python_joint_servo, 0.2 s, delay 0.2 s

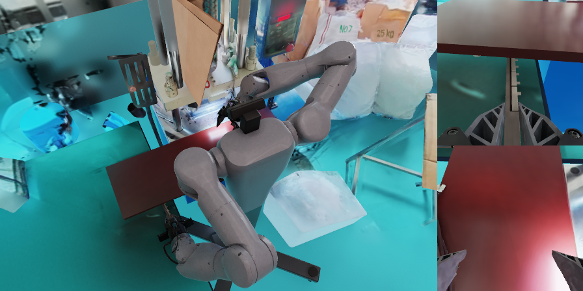R joints -151 33 138 -132 68 28 25, 261 -22 151, -2 57 -82, 100 4 0, 82. L joints 0 98 65 -120 -24 -28 -27, 57 313 15, 88 7 -47, 8 -100 1, 13. Camera -396 307 1159, 50 -24 -83, -43 -90 0
right.servo_j([-2.643, 0.576, 2.406, -2.296, 1.193, 0.491, 0.432])
right.gripper.move(0.082)
left.servo_j([0.006, 1.706, 1.136, -2.093, -0.418, -0.490, -0.468])
left.gripper.move(0.013)

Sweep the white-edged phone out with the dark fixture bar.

right.gripper.move(0.083)
left.servo_j([0.015, 1.708, 1.120, -2.066, -0.448, -0.513, -0.474])
left.gripper.move(0.000)
